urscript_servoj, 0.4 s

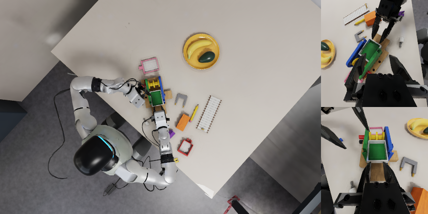R joints -36 -58 59 -19 60 16 3, 288 -24 71, 48 73 -49, 84 -55 0, 31. L joints -50 69 -51 -23 -36 29 -43, 273 48 116, 21 -67 -71, -96 1 -29, 61. Camera 266 -65 1327, 3 3 -100, 71 -70 0
servoj([-0.6221, -1.0085, 1.0235, -0.3254, 1.0435, 0.2849, 0.0519]) # right
rq_move(160) # right
servoj([-0.8748, 1.2075, -0.8825, -0.4059, -0.6251, 0.4992, -0.7452]) # left
rq_move(66) # left

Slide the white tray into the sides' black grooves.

servoj([-0.6627, -0.9478, 1.0282, -0.2897, 1.0586, 0.3258, 0.0260]) # right
rq_move(162) # right
rq_move(69) # left
